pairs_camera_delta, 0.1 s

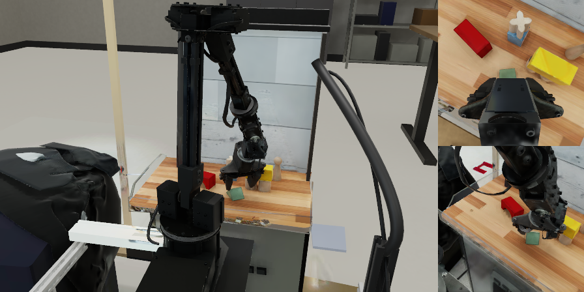R 45 81 849, -12 65 75, 96 -11 25, 48. Camera 451, 1 -92 -39

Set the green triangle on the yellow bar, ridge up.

position x=+0 y=+0 z=+0 rotation rx=+0.0 ry=-0.1 rz=-0.1
